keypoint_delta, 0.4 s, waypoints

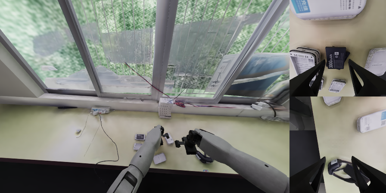R 321 775 292, 0 100 0, 0 0 100, 71. L 109 877 387, 0 100 0, 20 0 -98, 64. Base. Camera 905, 0 64 77, 100 0 0

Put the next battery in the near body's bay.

R500500500499501496500499505 L501505499503499497500499505 B500500500
